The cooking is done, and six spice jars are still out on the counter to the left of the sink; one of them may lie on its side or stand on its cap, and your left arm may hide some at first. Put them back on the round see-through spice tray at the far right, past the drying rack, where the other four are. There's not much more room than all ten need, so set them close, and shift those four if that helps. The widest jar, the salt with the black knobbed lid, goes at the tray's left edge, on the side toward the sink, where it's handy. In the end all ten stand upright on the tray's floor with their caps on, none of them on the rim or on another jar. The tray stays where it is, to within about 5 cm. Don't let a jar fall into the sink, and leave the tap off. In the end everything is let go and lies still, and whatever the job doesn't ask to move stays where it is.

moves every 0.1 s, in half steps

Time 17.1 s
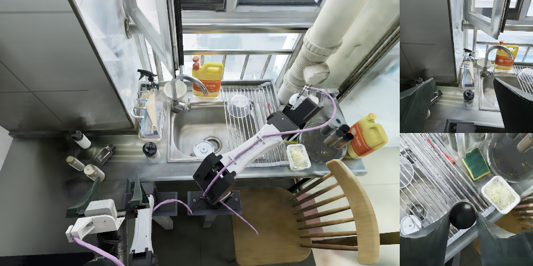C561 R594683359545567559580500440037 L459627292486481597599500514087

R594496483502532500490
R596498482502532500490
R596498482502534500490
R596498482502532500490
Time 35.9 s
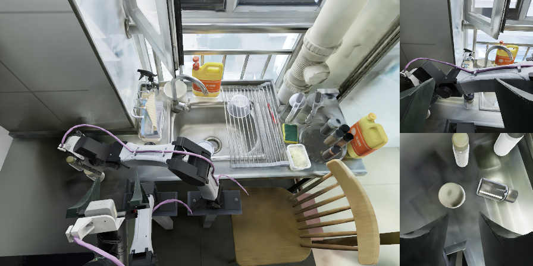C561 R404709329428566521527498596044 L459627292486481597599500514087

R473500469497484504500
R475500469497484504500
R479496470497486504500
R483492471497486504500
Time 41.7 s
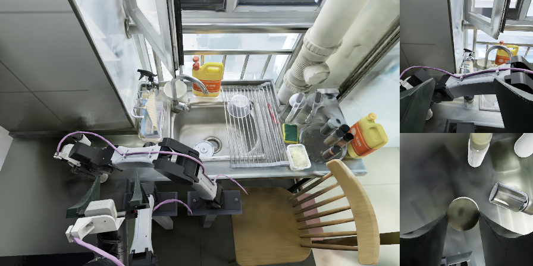C561 R399717325430570514519500598045 L459627292486481597599500514087

R511370498502500514490
R502384498503500517490
R489400502503500521490
R485416504503500519490
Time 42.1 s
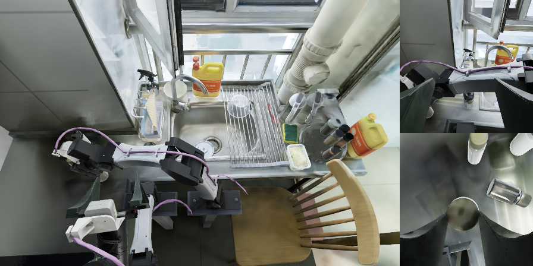C561 R402711324431571513519500598045 L459627292486481597599500514087

R486422502503500517490
R485422504503500519490
R485422504503500519490
R489432502503500517490
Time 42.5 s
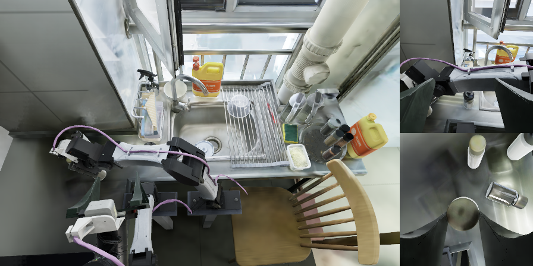C561 R400706324428568514519500598045 L459627292486481597599500514087

R491450503502500512490
R498478502
hold
R502510500
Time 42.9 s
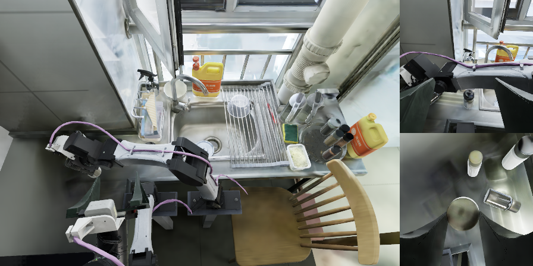C561 R400701325425564514519500598045 L459627292486481597599500514087

R502510500
R502510500
R502510500
R502510500
R502510500
R502510500
R502508500
R500510500
R515502507500504498490
R531496511500508498490
R554484519500514498490
R570466528500520500490
R580452540500526502490
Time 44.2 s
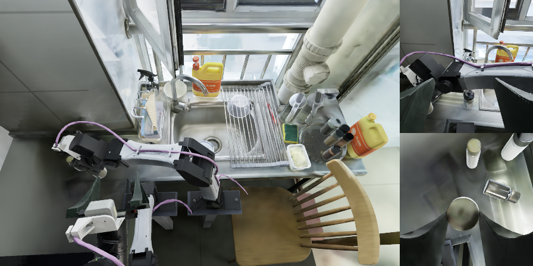C561 R407699325426565516521501598045 L459627292486481597599500514087

R585452549502530502490
R583462549502530500490
R585472547502530498490
R586476545502530498490
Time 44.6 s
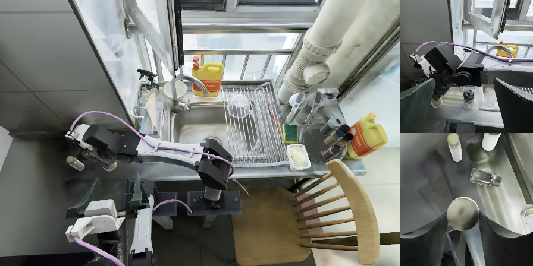C561 R419691330427564524532501595045 L459627292486481597599500514087

R586476545503530496490
R586476545502530498490
R587478547502530498490
R588484545500530498490
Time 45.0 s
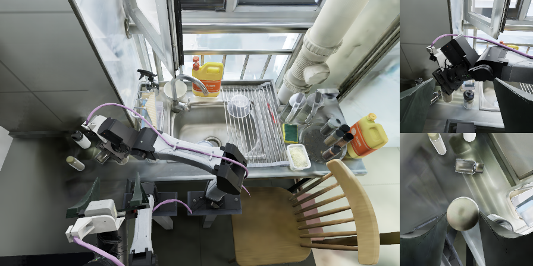C561 R432686335430564533543501590045 L459627292486481597599500514087

R588488545501532496490
R590490544501532496490
R588494541503532496490
R590494544502532498490
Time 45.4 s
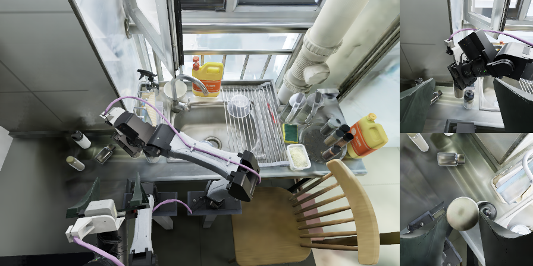C561 R445683340435564541555501584045 L459627292486481597599500514087

R592498542503534496490
R592502542501532496490
R591504540501532496490
R593508540501532496490
